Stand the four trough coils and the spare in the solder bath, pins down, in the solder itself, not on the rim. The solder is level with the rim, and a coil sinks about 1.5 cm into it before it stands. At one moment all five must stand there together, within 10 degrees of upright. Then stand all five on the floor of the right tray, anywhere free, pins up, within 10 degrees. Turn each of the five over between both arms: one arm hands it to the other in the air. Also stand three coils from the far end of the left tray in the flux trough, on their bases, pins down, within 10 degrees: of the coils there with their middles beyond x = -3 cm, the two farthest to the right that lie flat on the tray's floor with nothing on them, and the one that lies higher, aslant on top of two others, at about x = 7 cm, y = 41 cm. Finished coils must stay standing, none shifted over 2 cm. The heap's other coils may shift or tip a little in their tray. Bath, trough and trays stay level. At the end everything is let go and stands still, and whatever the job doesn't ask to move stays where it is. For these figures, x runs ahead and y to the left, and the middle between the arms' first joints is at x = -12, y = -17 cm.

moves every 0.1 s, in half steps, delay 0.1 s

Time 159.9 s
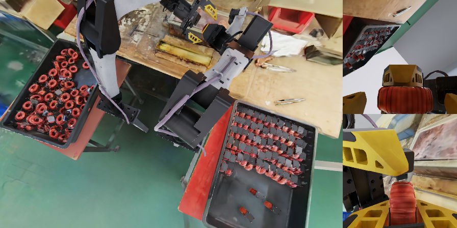C575 R533606362453529584569571514019 L534604361582531452555436554076

R495494498
R495494498
R495494498
R495494498
R497492495 L494498505
R499492489 L487496510
R514488474502498499490 L471488522
R529482458 L457484535507500497500
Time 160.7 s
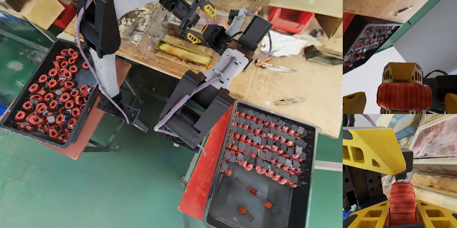C575 R532607361452530582567573513019 L533604361582532452557439556076

R562480445499514489490 L458492542521504493500
R586474438497526479490 L469508543533510491500
R612488428483544468490 L495538537557518494500
R629506422470558459490 L513560538577524495500
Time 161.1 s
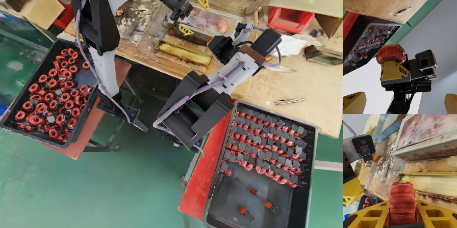C575 R540611351458538583564577497019 L525598365582535454556434551076

R639522405458568458490 L527574538595530500500
R639534387447574461490 L536580540605532504500
R629534365442574465490 L546580543612536508500
R618534350438574467490 L544576548611536512500
